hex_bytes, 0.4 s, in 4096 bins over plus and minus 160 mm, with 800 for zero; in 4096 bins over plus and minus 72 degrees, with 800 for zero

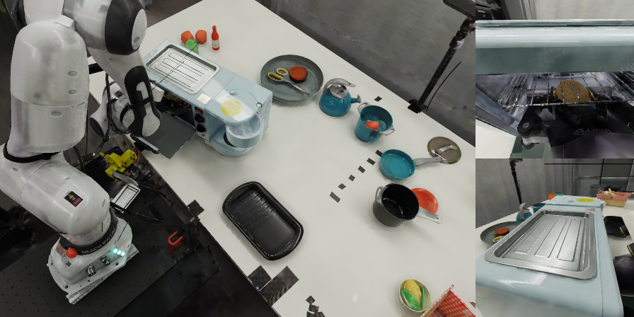R -211 890 805, 57 39 72, 78 0 -62, 78. Camera 971, 0 86 52, 100 0 0

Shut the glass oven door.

7FA7FC7FE8007F87FE003
